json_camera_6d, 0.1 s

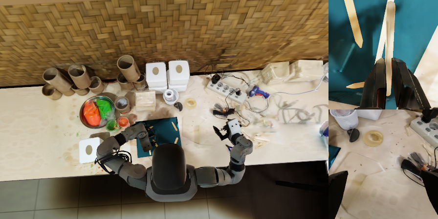R 297 75 908, -35 -51 79, 91 -38 16, 82. L -111 179 1033, 6 45 89, -92 37 -12, 7. Camera 1089, -1 -30 -95
{"right": {"position": [0.297, 0.075, 0.908], "rotation": [-0.217, -0.772, -0.597, 0.912, -0.379, 0.159], "gripper": 0.082}, "left": {"position": [-0.111, 0.179, 1.033], "rotation": [0.382, 0.812, -0.440, -0.922, 0.368, -0.121], "gripper": 0.007}}

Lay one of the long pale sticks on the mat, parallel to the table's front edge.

{"right": {"position": [0.297, 0.075, 0.908], "rotation": [-0.217, -0.772, -0.597, 0.912, -0.379, 0.158], "gripper": 0.082}, "left": {"position": [-0.074, 0.150, 1.030], "rotation": [0.746, 0.556, -0.367, -0.652, 0.722, -0.231], "gripper": 0.000}}
